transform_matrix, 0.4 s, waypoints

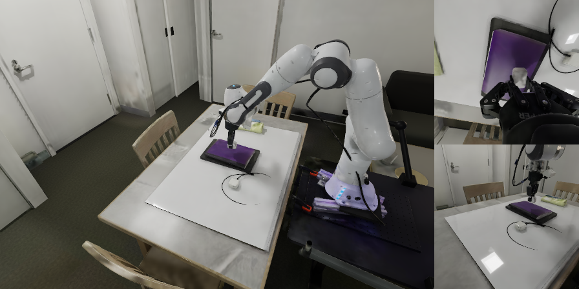R 583 -44 103, 0 -1 -100, -25 97 -1, 37. Camera 221 918 884, 34 -72 -61, -91 -42 -1
matrix: -0.968 -0.252 -0.002 0.583 -0.252 0.968 -0.010 -0.044 0.005 -0.009 -1.000 0.103; gripper: 0.037

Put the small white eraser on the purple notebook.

matrix: -0.970 -0.242 -0.007 0.595 -0.242 0.970 0.006 -0.038 0.005 0.007 -1.000 0.070; gripper: 0.000
